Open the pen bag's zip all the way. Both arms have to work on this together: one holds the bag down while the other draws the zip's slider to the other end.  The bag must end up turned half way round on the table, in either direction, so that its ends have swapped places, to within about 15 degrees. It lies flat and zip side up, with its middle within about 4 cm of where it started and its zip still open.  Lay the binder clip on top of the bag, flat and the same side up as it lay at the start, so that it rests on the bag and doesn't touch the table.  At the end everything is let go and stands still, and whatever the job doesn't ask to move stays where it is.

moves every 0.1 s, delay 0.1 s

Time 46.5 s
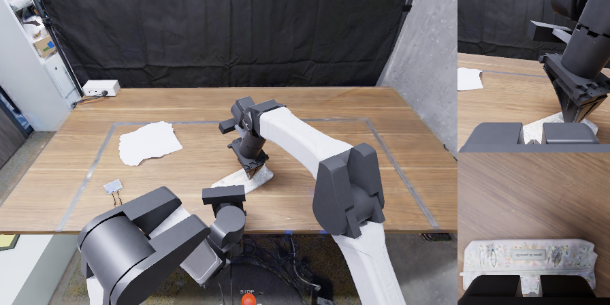C546 R519651363480595523582504557000 L501649354497506600599490503000

R511460504508494504500
R512460503508494504500
R513460504508494504500
R510459504509496505500
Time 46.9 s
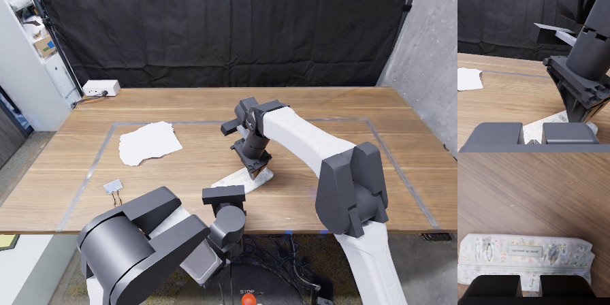C546 R521651363479596521579504561000 L501649354497506600599490503000

R507459504509498505500
R504459504509499505500
R503460504509499505500
R502460504509499505500
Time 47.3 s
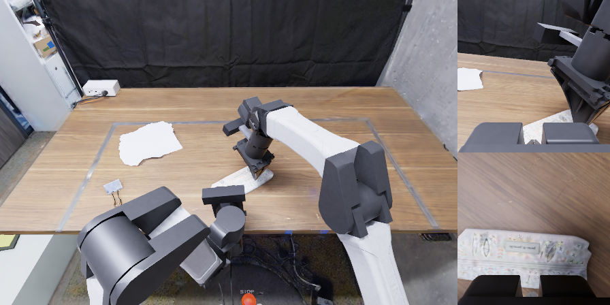C546 R523651363478595520577504563000 L501649354497506600599490503000

R503460504508500505500
R502461505508500504500
R502468505507500503500
R500478503505500502500
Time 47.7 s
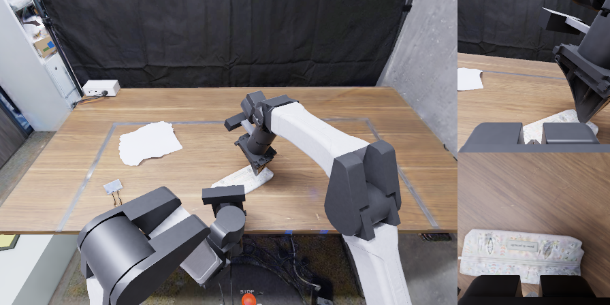C546 R524645363476594524577503564000 L501649354497506600599490503000

R499488501
R499496500
hold
hold
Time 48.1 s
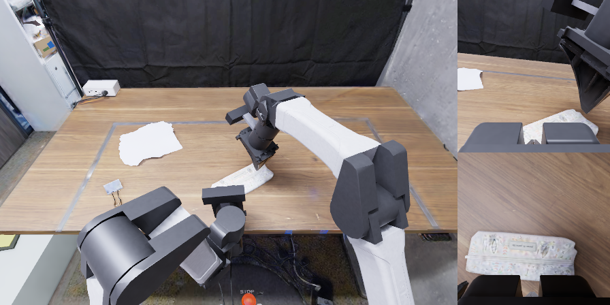C546 R524641364474593527577502564000 L501649354497506600599490503000

hold
R499500507503501502500 L501500498499504501500
R499500513507502504500 L502500495499508502500
R499502521511503506500 L505500492498515503500
R502505521512504507500 L507502491498521505500
R502508523513505508500 L509503490498524506500
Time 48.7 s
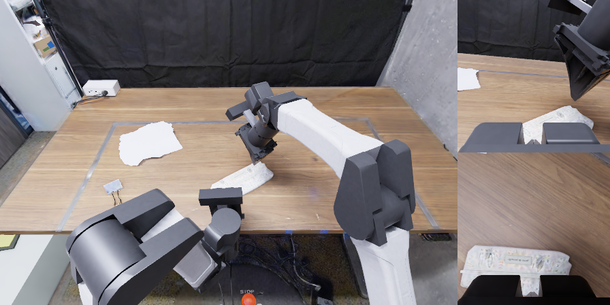C546 R522641370469587538577499563000 L501648352504507600600491497000

R502511521512506508500 L512505489498527507500
R502514519512506508500 L515506488498528507500
R502516518512506509500 L515506488498529506500
R502518516511505508500 L515507488499529506500
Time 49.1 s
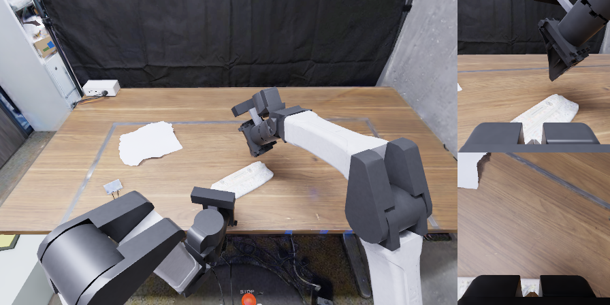C546 R521643380463573557580495559000 L502650349525511596597495475000

R503519515510505508500 L514508487498528506500
R502524507503504505500 L516516493498522506500
R502527500497503502500 L516519500498515504500
R500529498494502500500 L515523505498509504500
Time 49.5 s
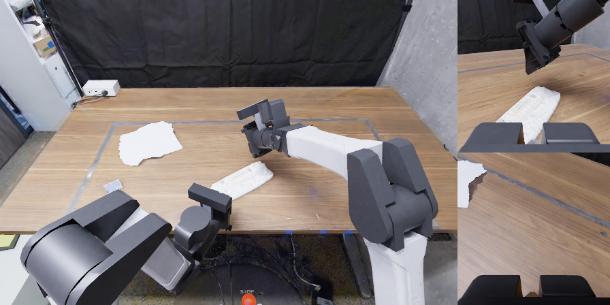C546 R521647386460562567583494556000 L504651347543514589590498457000

R500529498494501500500 L510520506498505503500
R500533498494501499500 L508514509499503502500
R500536499493501499500 L508512510500503502500
R500537499493501499500 L508514511500502502500
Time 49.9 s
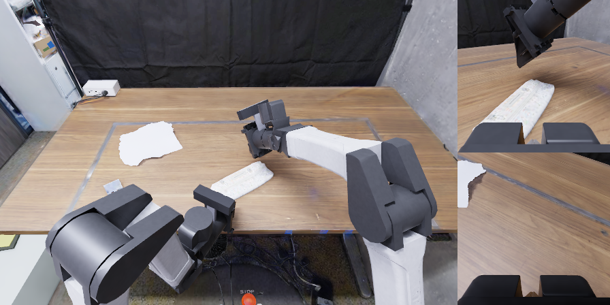C546 R521648386460563567583494555000 L507657348548517586588498452000

R500535500494501499500 L506515509499502502500
R499528501495501500500 L504512508
R499526501496501500500 L504511508
R499526502496501500500 L505512509
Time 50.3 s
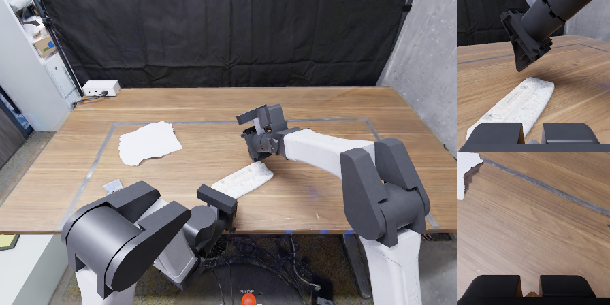C546 R521652386460565565583495556000 L508659349548518586587498451000

R499528502495501500500 L505514509
R499528502495501500500 L504512507
R499524502496501500500 L503509506
R499519503497502500500 L503507506
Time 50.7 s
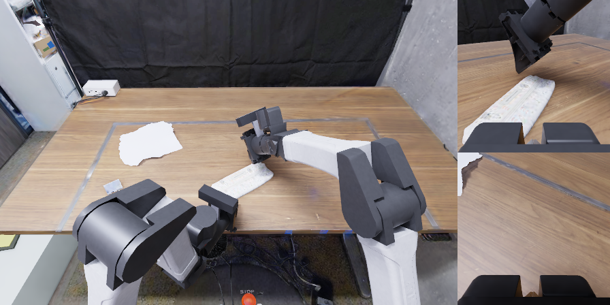C546 R521655386460566564583496556000 L509661350548518586587498451000

R499516503497502500500 L503507506
R499516503497502500500 L503507505
R499516503 L503507505
R500516501 L502506503
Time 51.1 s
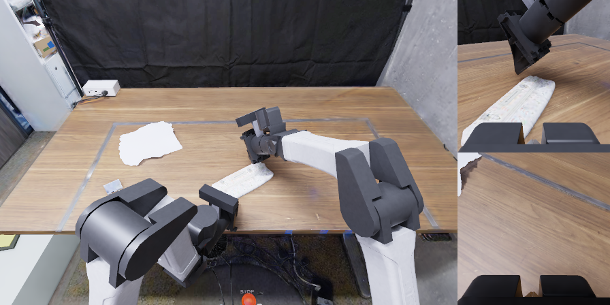C546 R521656386460566564583496555000 L509662351549518586587499451000

R501512500 L501503502
R500505500
hold
R500497502
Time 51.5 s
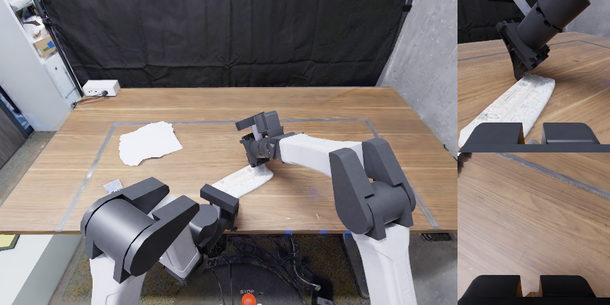C546 R521660386461568562584498555000 L509663351549519585587499450000

R500498501
hold
hold
hold
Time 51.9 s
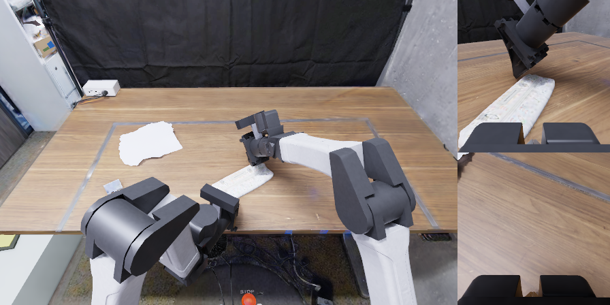C546 R520659386461567563584498555000 L509663351549519585586499450000

R500504499 L501503502499500501500
R500507500 L502505503
R505507498499500499500 L497505505
R510507496498501499500 L490506504
R516506494498502499500 L480504511
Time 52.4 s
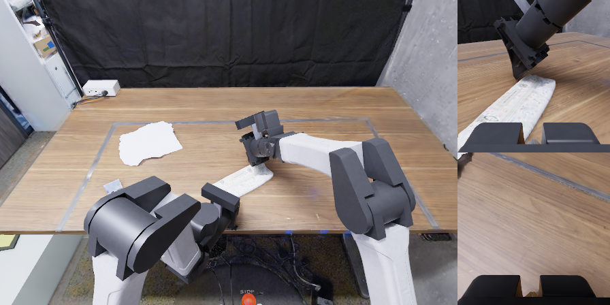C546 R521659386461567563584498555000 L509663353550519585586499450000

R522506492497503499500 L474504516
R524506486496503499500 L471504522499500501496
R523502482497503499500 L474504524
R520502477496502498500 L479503525498503501500
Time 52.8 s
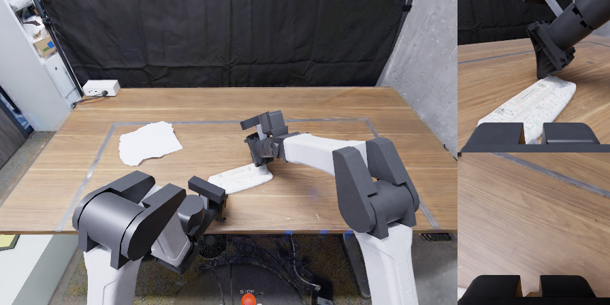C546 R524660387463568563585498553000 L501663358548518586587499451000

R517502474496501498500 L480503527498503501500
R512501472496500498500 L484503530
R509501470496499499500 L486504531
R504500470496498499500 L492503532
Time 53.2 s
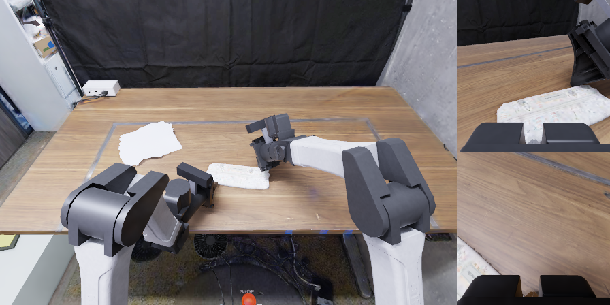C546 R529661381465571561586499551000 L492663370548519586588499452000

R501500468496497499500 L494503532
R496500468496497498500 L497503533
R492499467496496498500 L499504533
R483499467497494499500 L503503533
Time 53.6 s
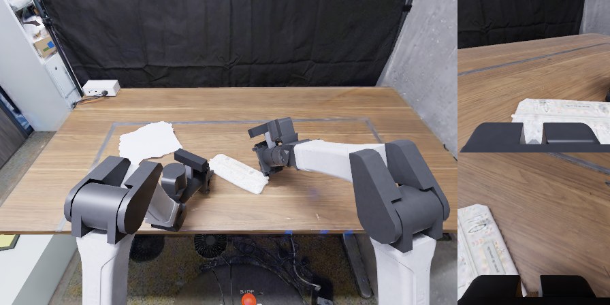C546 R530661375466573559586499551000 L489663383549519585587499451000

R478499467497492499500 L506503532
R473499468498491500500 L509504531498501501500
R469499469498490501500 L511504529497501502500
R465499472498489501500 L514502528497501502500
